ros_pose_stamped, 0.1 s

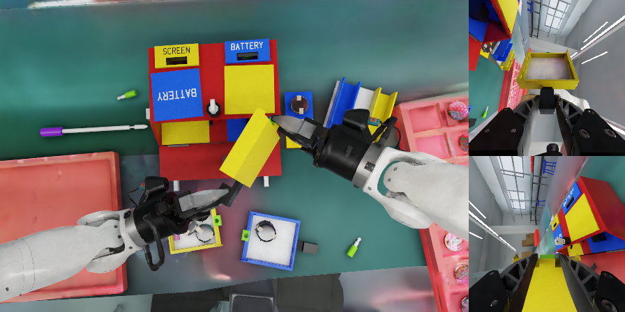R 414 -43 234, 48 84 -27, -13 -23 -96, 38. L 290 50 227, 36 -92 16, 13 23 96, 22. Camera 301 -1 868, 9 5 -99, 0 -100 -5
right_pose: {position: {x: 0.4142, y: -0.0434, z: 0.2336}, orientation: {x: -0.769, y: 0.204, z: -0.157, w: 0.585}}
right_gripper: {position: 0.0376}
left_pose: {position: {x: 0.2896, y: 0.0503, z: 0.2273}, orientation: {x: 0.619, y: 0.187, z: 0.064, w: 0.760}}
left_gripper: {position: 0.0220}

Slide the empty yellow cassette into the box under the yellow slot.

right_pose: {position: {x: 0.4100, y: -0.0506, z: 0.2371}, orientation: {x: -0.768, y: 0.205, z: -0.158, w: 0.586}}
right_gripper: {position: 0.0382}
left_gripper: {position: 0.0062}
